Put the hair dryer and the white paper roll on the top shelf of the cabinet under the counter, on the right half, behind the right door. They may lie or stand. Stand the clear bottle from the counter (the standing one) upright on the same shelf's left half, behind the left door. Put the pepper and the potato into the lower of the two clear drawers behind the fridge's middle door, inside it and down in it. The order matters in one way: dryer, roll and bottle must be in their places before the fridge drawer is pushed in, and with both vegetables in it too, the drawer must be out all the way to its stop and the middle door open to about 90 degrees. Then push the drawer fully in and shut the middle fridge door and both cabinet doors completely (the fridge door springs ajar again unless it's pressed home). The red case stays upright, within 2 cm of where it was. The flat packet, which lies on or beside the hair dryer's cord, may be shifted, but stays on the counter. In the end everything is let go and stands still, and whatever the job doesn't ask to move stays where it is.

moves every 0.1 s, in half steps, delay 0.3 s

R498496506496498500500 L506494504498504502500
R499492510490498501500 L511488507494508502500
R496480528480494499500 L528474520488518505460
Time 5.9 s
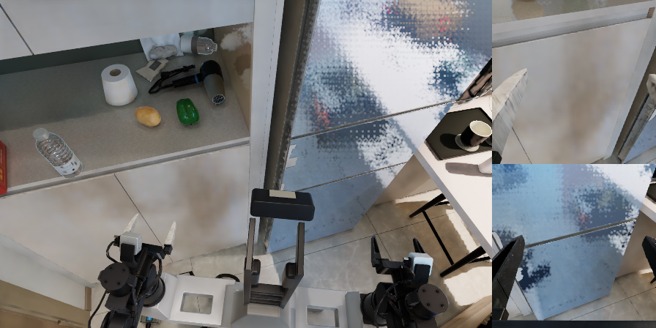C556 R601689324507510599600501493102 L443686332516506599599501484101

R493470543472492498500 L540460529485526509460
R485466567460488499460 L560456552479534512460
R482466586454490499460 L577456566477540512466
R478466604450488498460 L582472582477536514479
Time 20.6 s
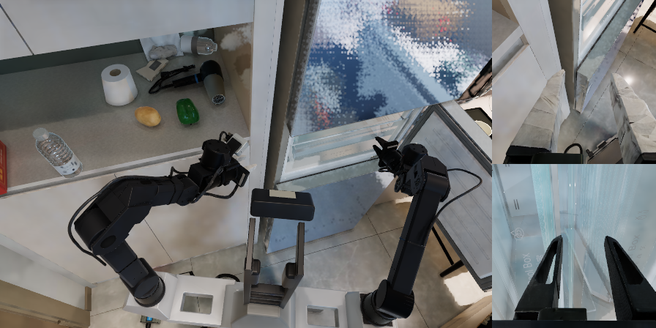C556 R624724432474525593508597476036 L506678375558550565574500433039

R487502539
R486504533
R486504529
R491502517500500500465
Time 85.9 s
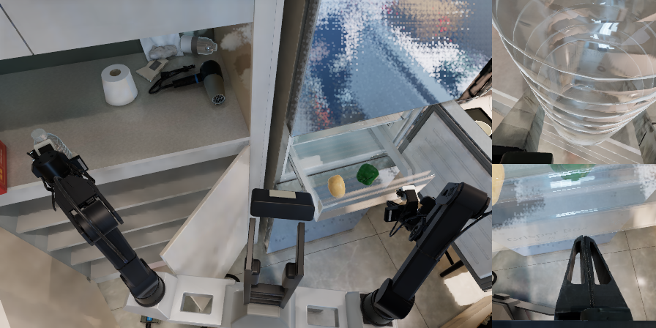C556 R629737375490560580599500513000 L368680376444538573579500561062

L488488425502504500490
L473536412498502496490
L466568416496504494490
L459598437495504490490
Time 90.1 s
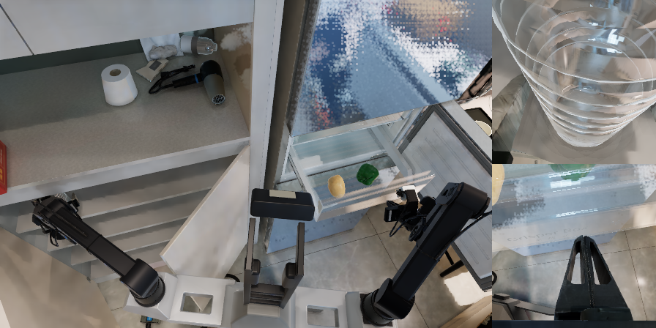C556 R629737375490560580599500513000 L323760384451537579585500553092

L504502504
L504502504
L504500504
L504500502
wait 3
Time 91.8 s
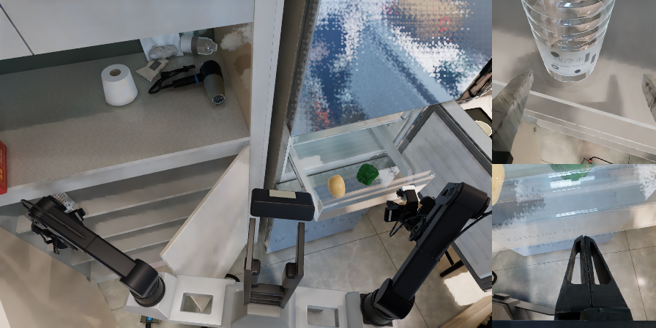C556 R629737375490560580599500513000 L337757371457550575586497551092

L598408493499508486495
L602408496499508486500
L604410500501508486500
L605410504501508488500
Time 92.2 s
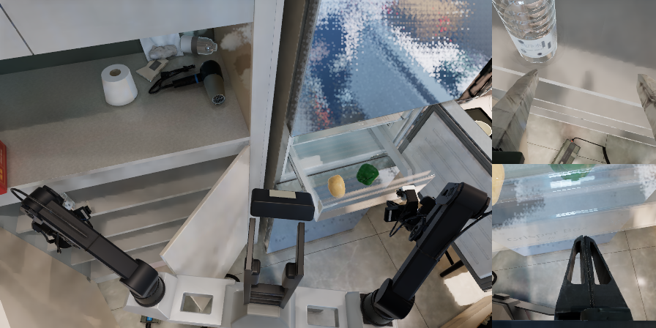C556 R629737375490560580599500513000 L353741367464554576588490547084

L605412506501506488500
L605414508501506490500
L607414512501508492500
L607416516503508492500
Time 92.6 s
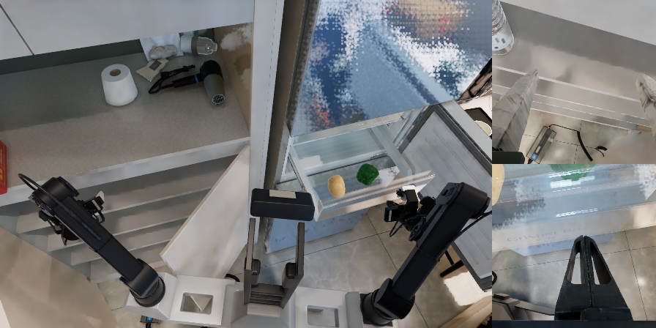C556 R629737375490560580599500513000 L373724368474557578588481543083

L608414522505508492500
L606416526505508492500
L603414537508510493500
L604416544508512493500
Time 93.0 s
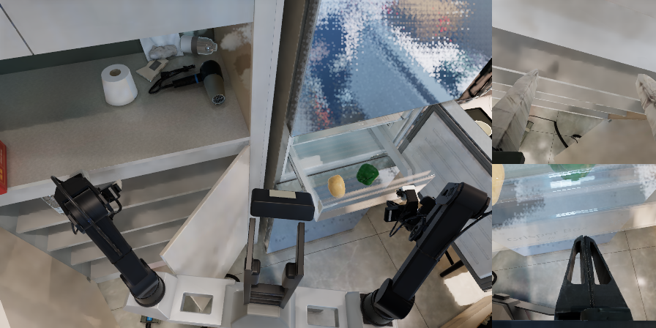C556 R629737375490560580599500513000 L394708370482558579588473540083

L596424553507510491500
L590430557507510491500
L583442564505510492500
L579452568503508492500
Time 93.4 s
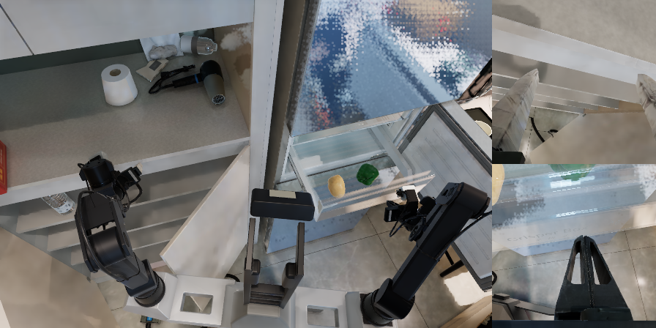C556 R629737375490560580599500513000 L414693377489557582587466536083

L580460580503508492500
L587466590503508490500
L590474600503508488500
L590478602503508490500
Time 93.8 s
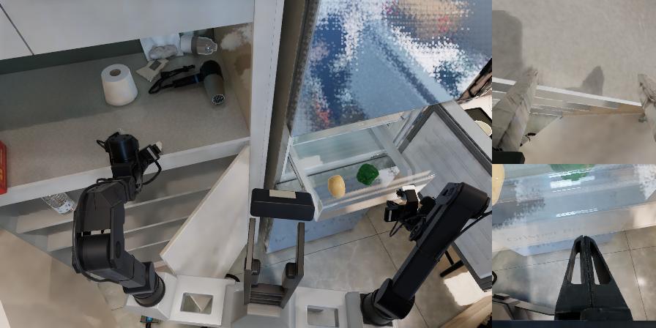C556 R629737375490560580599500513000 L430682390496554584586459531083

L588484602503506490500
L588488604503504490500
L588492604503504490500
L590494604503506488500
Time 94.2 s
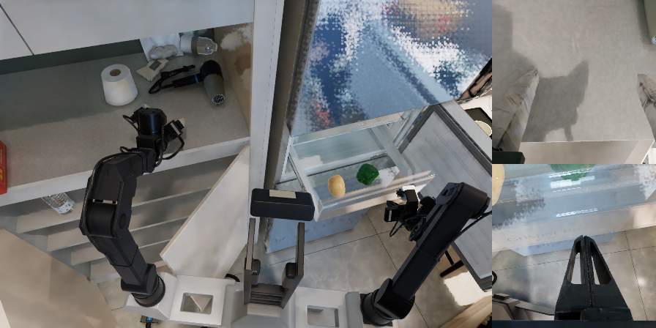C556 R629737375490560580599500513000 L447677409504553585583451526083

L579494594505504490500
L570496583505502492500
L548498557504502494500
L533498538
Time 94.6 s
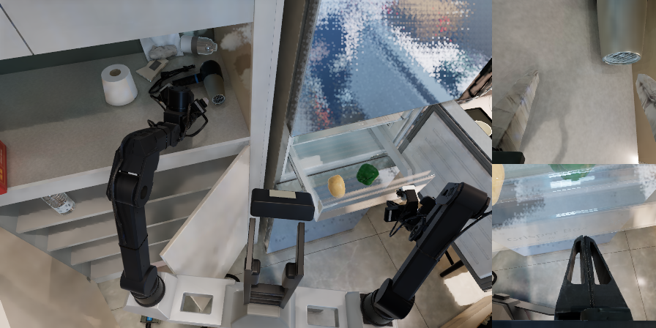C556 R629737375490560580599500513000 L464676429511550586580444523083

L513498517
L505494508
hold
hold
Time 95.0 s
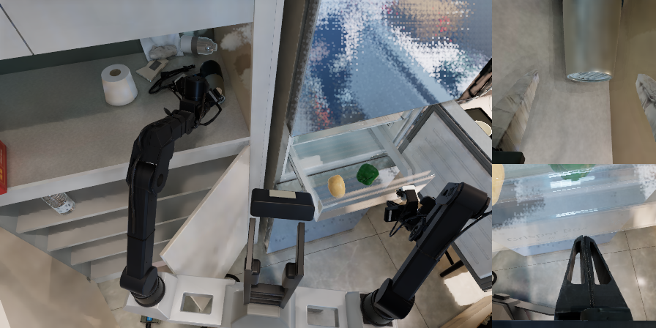C556 R629737375490560580599500513000 L472676439514548586578441521083

hold
hold
L499504512
L500510524
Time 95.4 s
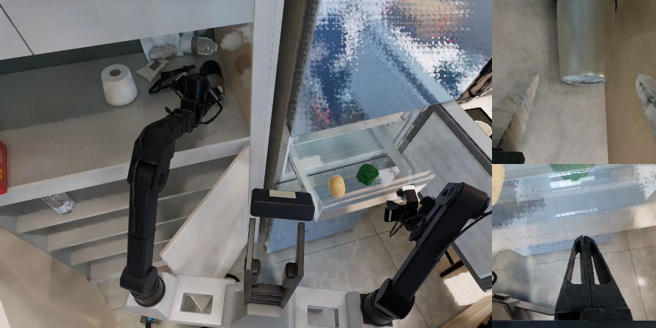C556 R629737375490560580599500513000 L473675439514548587578441520083

L502520548
L501528564
L499530572
L499530572
L501522564
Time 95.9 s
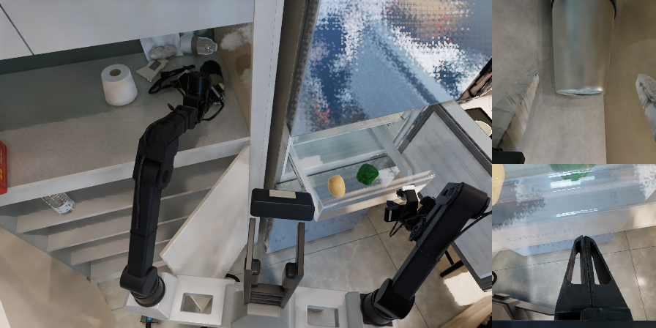C556 R629737375490560580599500513000 L474677445514548587578441520083

L498516554
L499508542
L499504534
L497500520
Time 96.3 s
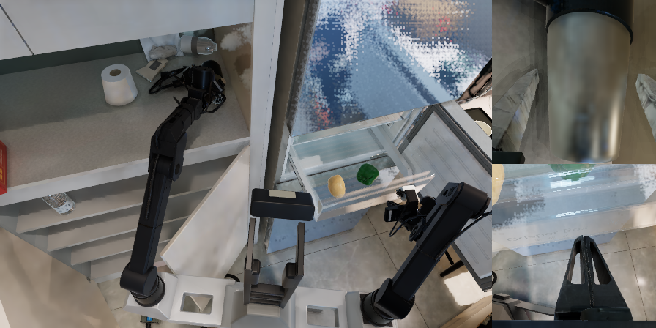C556 R629737375490560580599500513000 L474683458514549586578441521083

L497498508
L498500502502500498460
L498502500500500498460
L498504500500502500460
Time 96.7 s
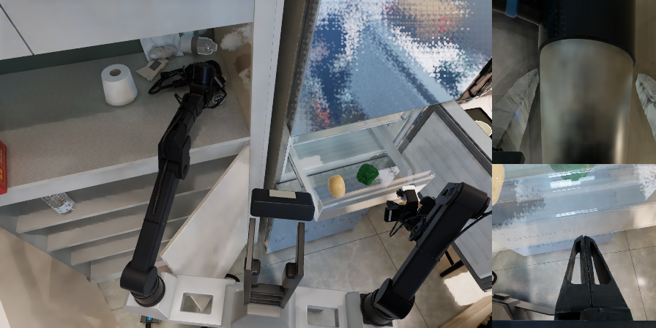C556 R629737375490560580599500513000 L474684463513548587578441520083

L500502500500500500460
L500502500498500500460
L500502500
hold
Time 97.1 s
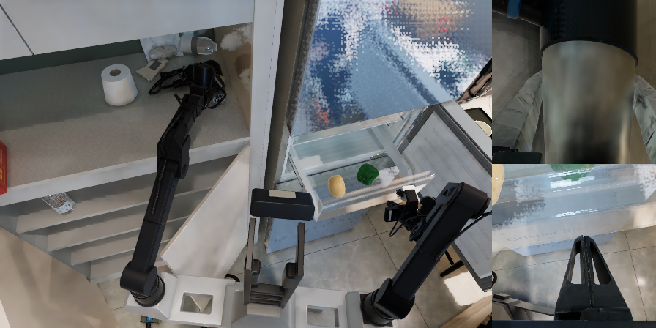C556 R629737375490560580599500513000 L474684464514547587578440520069

hold
hold
L498490496
L497480492502500500490
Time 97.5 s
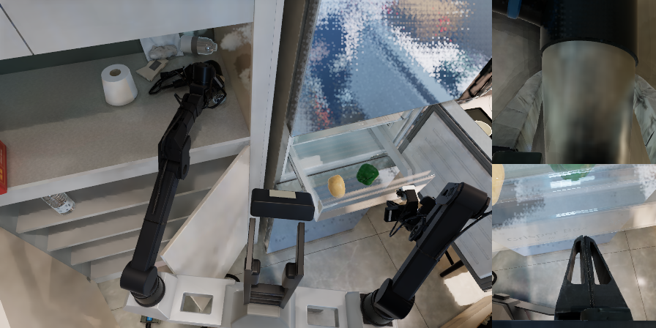C556 R629737375490560580599500513000 L474684464514548587578441520069

L495458482504500498490
L492434475508500497490
L492416473510500497490
L492394477516500497490
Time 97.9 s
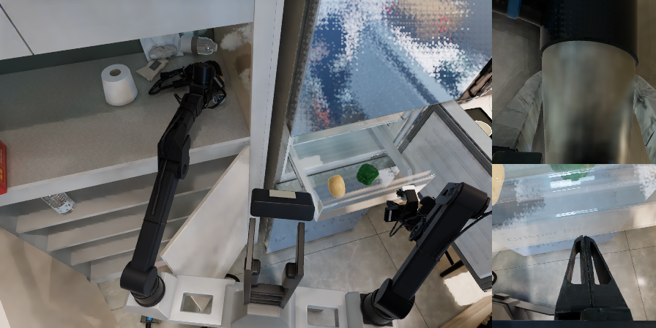C556 R629737375490560580599500513000 L474684463514548586578441521069

L490382473518498497490
L489382465518498497490
L485406439510494499490
L482426419504492500490
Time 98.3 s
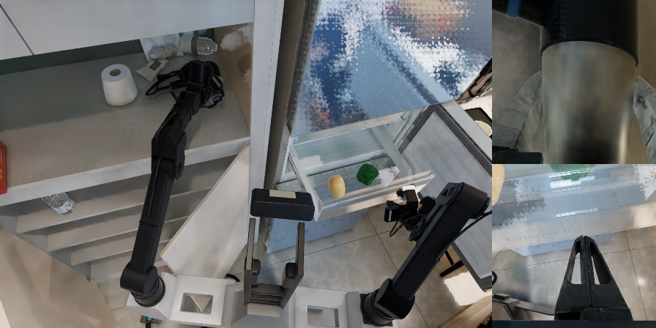C556 R629737375490560580599500513000 L473678457514551585578441522069

L478442393498490500490
L481448379496490500490
L478452369496488500490
L476456369498488502490
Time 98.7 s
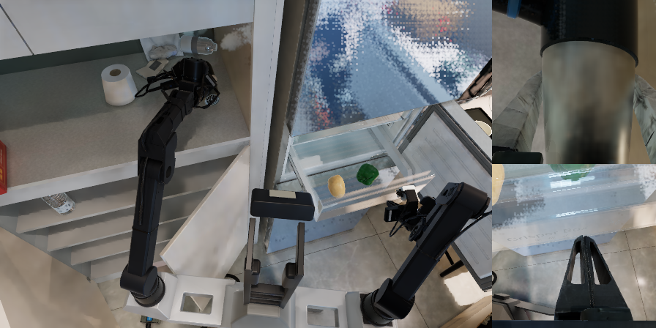C556 R629737375490560580599500513000 L469670445509554584577443528069

L474466370500490502490
L474474372500492500490
L472480372500490500490
L471482374500490500490
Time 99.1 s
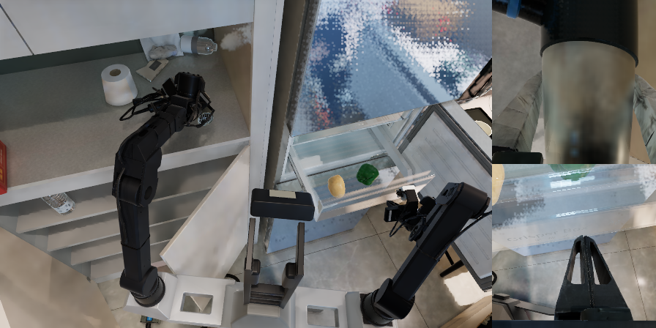C556 R629737375490560580599500513000 L464668419501561579575448540069

L469490374500492500490
L467498376500492500490
L463512380498492500490
L461520385498494500490
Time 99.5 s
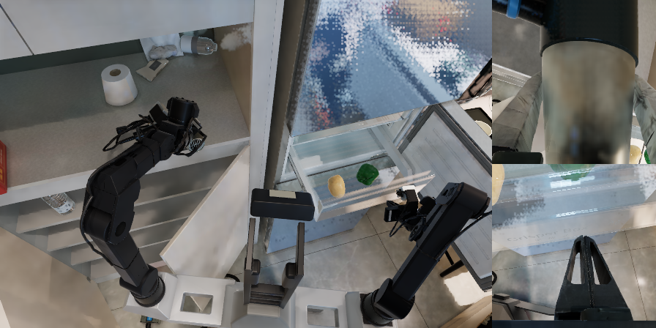C556 R629737375490560580599500513000 L459669394495567574573451549069

L456540397498494500490
L455556407498494498490
L455580435496494498490
L455596461494496498490
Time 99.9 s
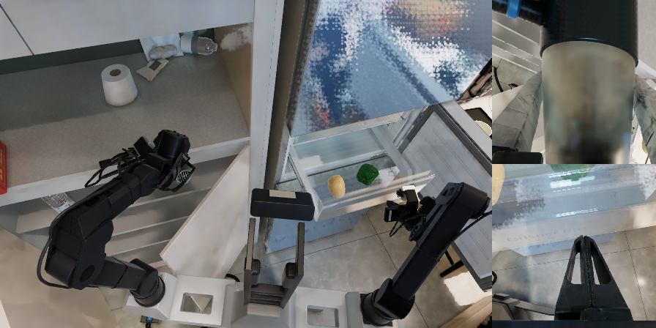C556 R629737375490560580599500513000 L451676370490571570570455555069

L457608493492496499490
L461614509492496499490
L474610526494500498490
L482610529492502499490
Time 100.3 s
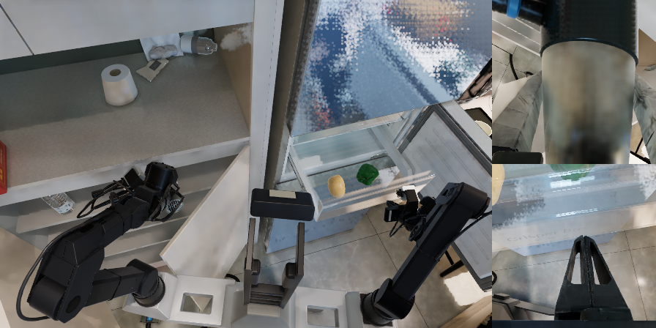C556 R629737375490560580599500513000 L444694358491577564569459560069

L495604542494504498490
L506600552496506500490
L517600565500510500490
L523600572504514500490
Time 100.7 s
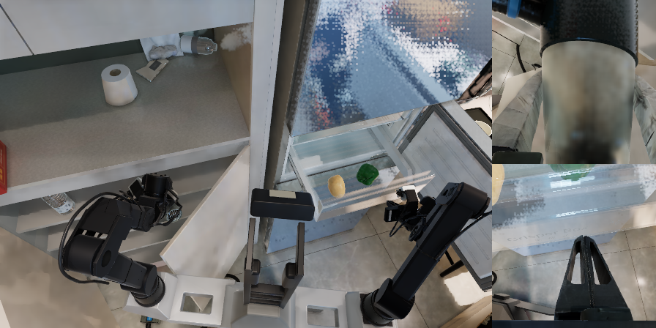C556 R629737375490560580599500513000 L440717361493582557569462562069

L530598578510516497490
L534596580514516497490
L532578584520514497490
L532560586522514494490
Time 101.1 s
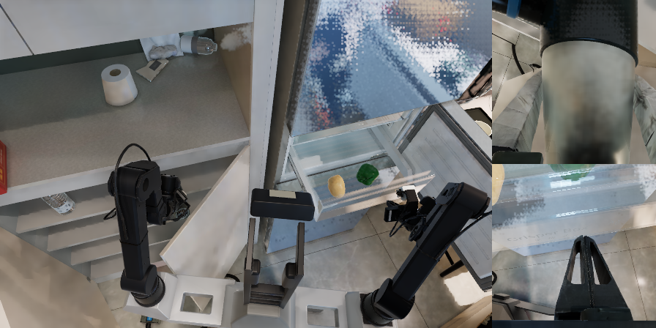C556 R629737375490560580599500513000 L443738373498583556573463557069

L528532582522512494490
L524512576522510494490
L521498571524508494490
L519492569522506494490
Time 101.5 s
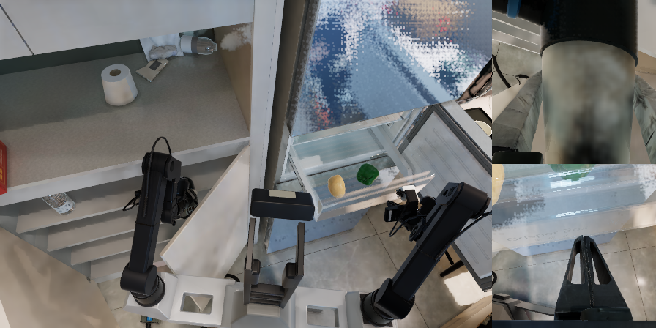C556 R629737375490560580599500513000 L449755386506579561577457548069

L517490565522506494490
L517486563522506494490
L516488559521506492490
L516488559521506492490
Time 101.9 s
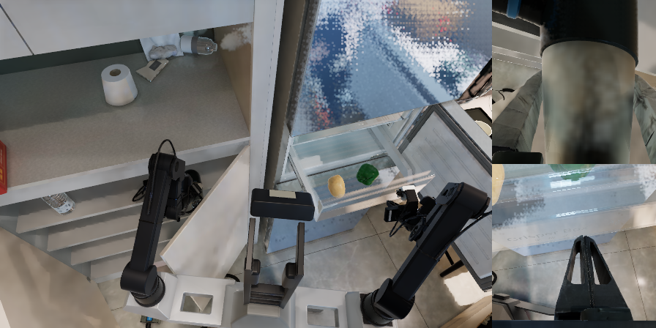C556 R629737375490560580599500513000 L453759396512573567577450540069

L510496549518506495490
L503502538514504495490
L500508524508500497490
L497514514
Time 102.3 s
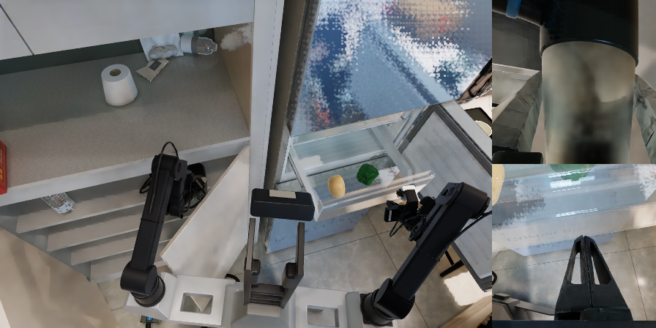C556 R629737375490560580599500513000 L456760405518566573576444532069

L498510506
L498506502
L498502500498500502514
L498502500498500502513
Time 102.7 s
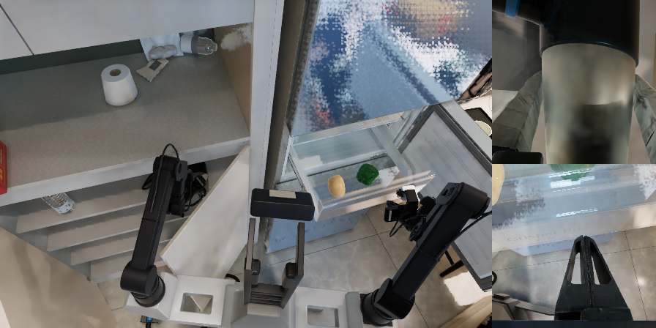C556 R629737375490560580599500513000 L456762409520562576575441528069

L498502500498500500511
hold
L498498502
L498496500
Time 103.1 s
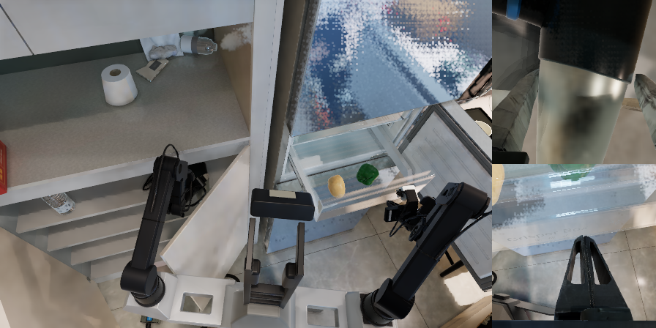C556 R629737375490560580599500513000 L456763409520563575575441529081

L496496500
L498498500
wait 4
L502500494498502504500
L505502488497502510500
L514508467492506521500
L524512450486510527500
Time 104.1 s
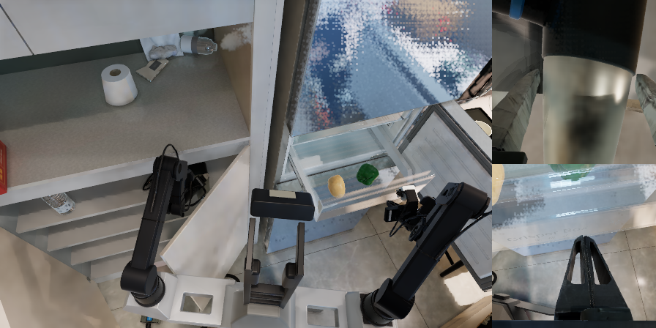C556 R629737375490560580599500513000 L456763409520563575576441529082

L528514444482510529500
L526514444482510531500
L521510458488510523500
L516506471493508515500
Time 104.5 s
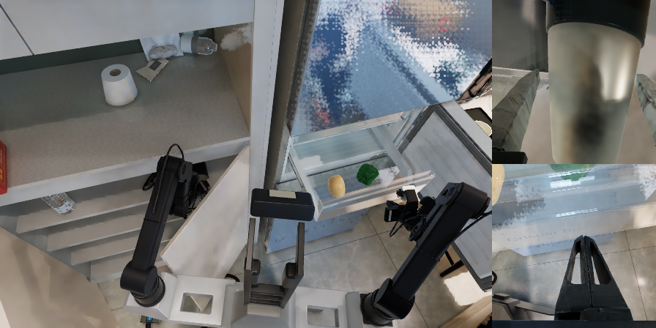C556 R629737375490560580599500513000 L458765403512570570584456530082

L505502486496502506460
L502500494498500502460
L502500498500500500460
L502500500500500502460
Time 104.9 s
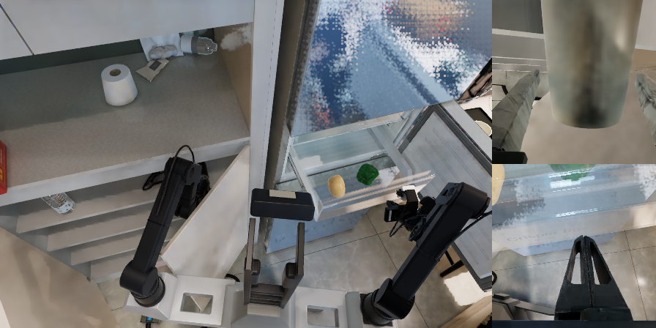C556 R629737375490560580599500513000 L461766396505576564591470528075

L502500498500500502460
L502500498500500500460
L499500508502500500490
L495500516504498500490
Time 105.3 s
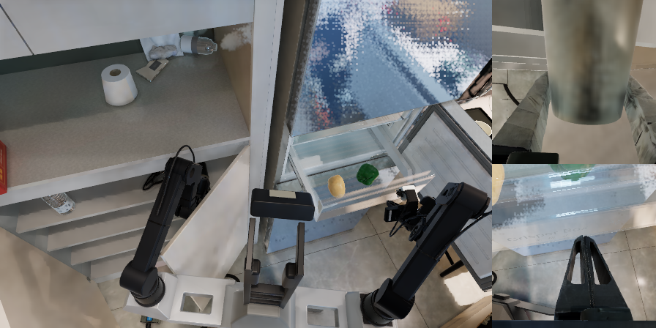C556 R629737375490560580599500513000 L461766395505577564591471528057

L490500531510496497490
L487498545514496497490
L484496553518496497490
L484494553518496495490
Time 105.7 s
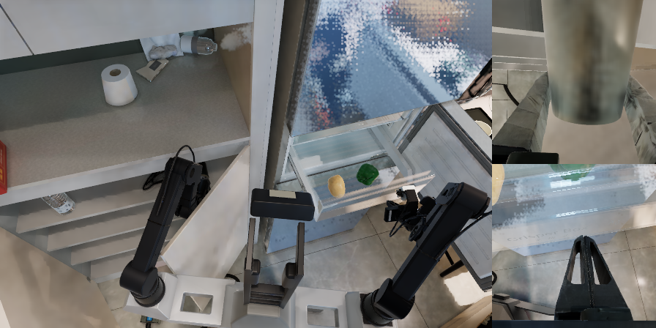C556 R629737375490560580599500513000 L461766396505576564591470528057

L486492555518494495490
L488488557520494495490
L492488549518496495490
L493488541516498495490
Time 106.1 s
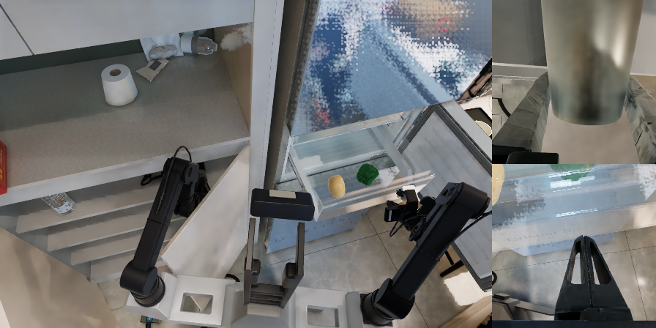C556 R629737375490560580599500513000 L458768404504571570590467528057

L496488526510498497490
L499490518508500497490
L503490512506500498519
L503490512506500498520
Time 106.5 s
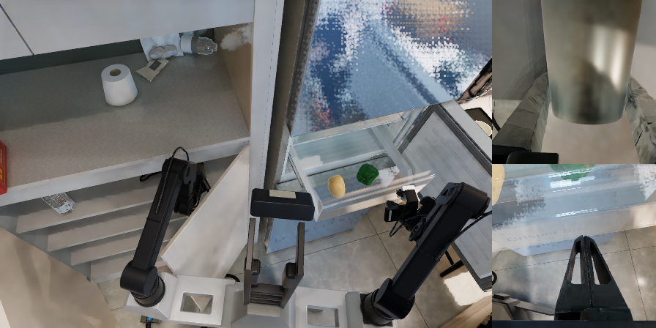C556 R629737375490560580599500513000 L456768410504566575589463528057

L501490512506500498516
L500496504
hold
hold
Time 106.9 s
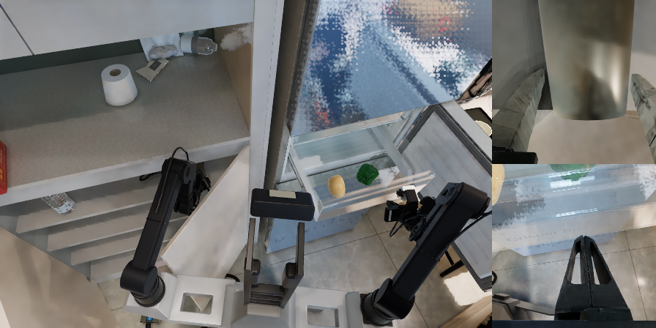C556 R629737375490560580599500513000 L456767412504564577589462527075

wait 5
L499496488498500500500
L500494478494500500500
L502486452490500501500
L503480432486500501500
L498472424486502503500
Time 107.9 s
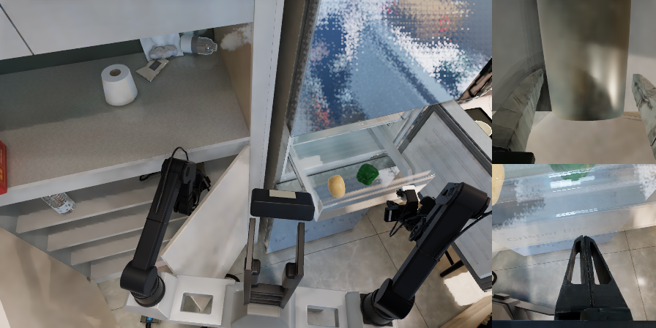C556 R629737375490560580599500513000 L456766412505564577588461527076

L491464428486502505500
L483456439488500507500
L480452447493502509500
L477444454495504508525
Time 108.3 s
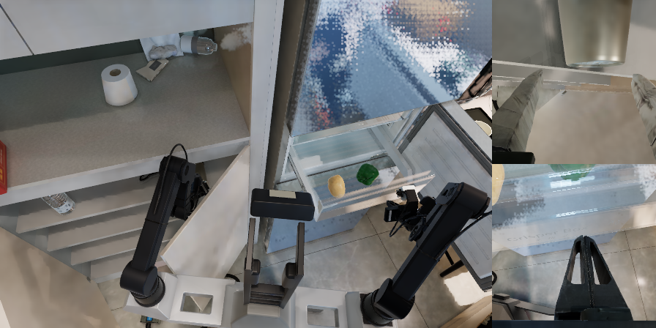C556 R629737375490560580599500513000 L455761400504570571588464530076

L473438454495502508525
L467414458499502510513
L463400457501504512500
L459384465507502512500
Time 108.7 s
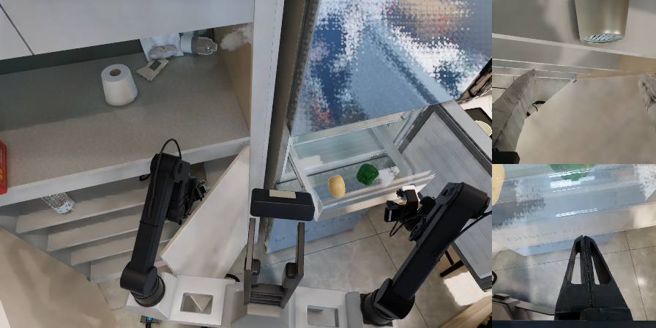C556 R629737375490560580599500513000 L452751390502573568591470530093

L458378469509502511500
L456376479513504511500
L455374487517504511500
L454372497519504511500
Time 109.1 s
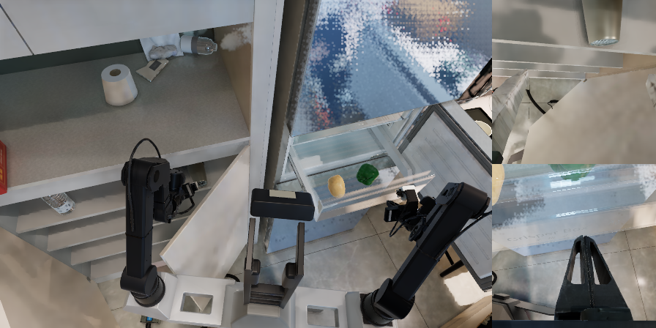C556 R629737375490560580599500513000 L445732383498572569593477527100

L452370502519504511500
L453382512519504511500
L453394519517504511500
L454416529513504509500
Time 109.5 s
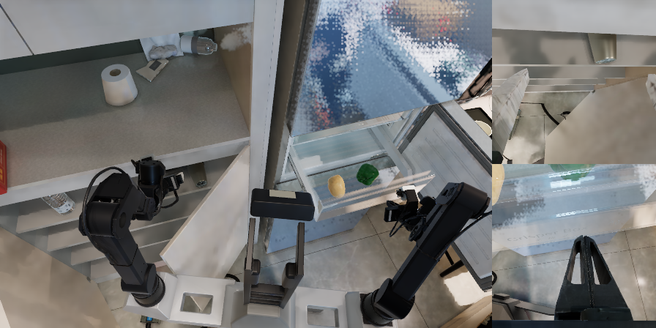C556 R629737375490560580599500513000 L436708380496566575596482521100

L453428538513504507500
L442434556515506507500
L433438571515506509500
L422452586513506509500
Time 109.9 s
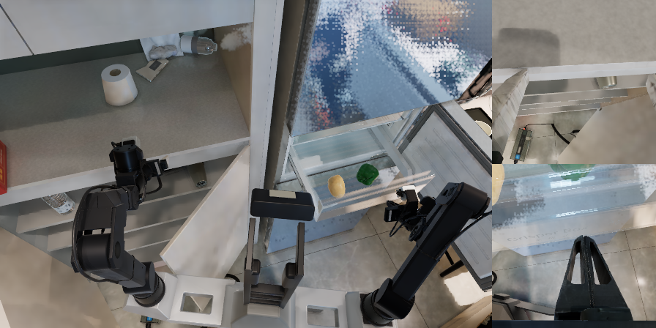C556 R629737375490560580599500513000 L428689385495557582598487515100

L421460594515510507500
L417470598515510507500
L415474601517508507500
L415478603517510507500
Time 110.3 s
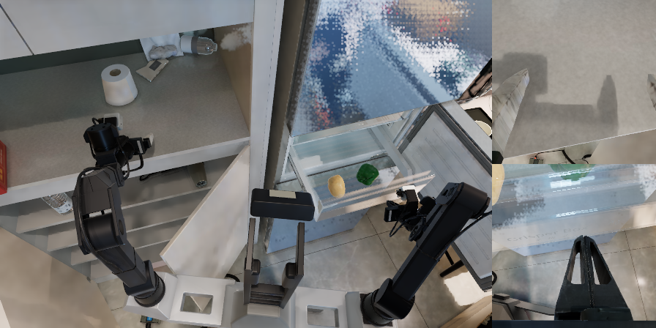C556 R629737375490560580599500513000 L416677399499547588599491506100

L417482602517512509500
L424486590517510507500
L436490577515508507500
L454494554510504505500
